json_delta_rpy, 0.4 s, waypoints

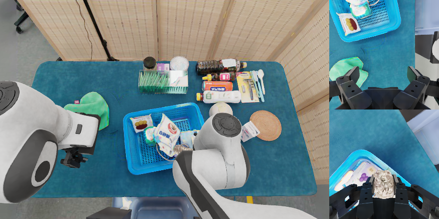R 347 -109 140, -10 4 -99, -83 54 11, 30. L 326 254 317, 0 -2 -100, -100 -2 0, 85. Camera 243 14 875, 36 3 -93, 10 -100 1

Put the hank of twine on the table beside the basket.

{"right": {"position": {"x": -14.6, "y": -14.0, "z": 66.2}, "rotation": {"roll": 1.1, "pitch": -0.1, "yaw": 0.7}, "grip": 0.00}}
